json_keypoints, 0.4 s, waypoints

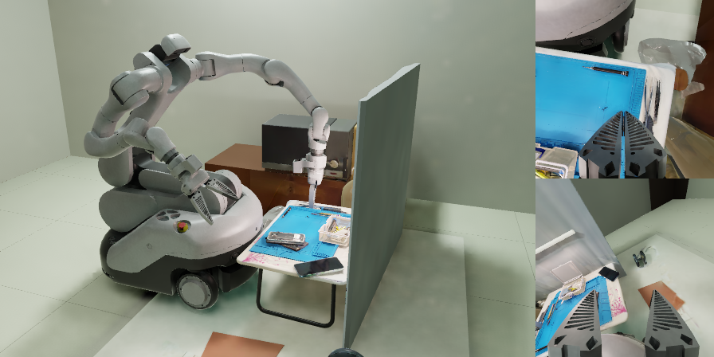R 336 -282 217, 76 -3 -65, -33 -88 -34, 119. L 503 271 35, -5 -1 -100, -11 99 0, 2. Camera 968 -1615 867, -31 88 -34, 94 34 0
{"right": {"points": [245.4, -278.3, 295.3, 359.3, -220.7, 240.9, 313.5, -343.2, 193.3]}, "left": {"points": [508.8, 272.1, 154.8, 501.3, 282.4, 34.9, 503.8, 260.2, 34.9]}}

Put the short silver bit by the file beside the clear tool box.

{"left": {"points": [512.8, 272.0, 165.2, 506.8, 280.9, 45.3, 509.1, 261.0, 45.4]}}
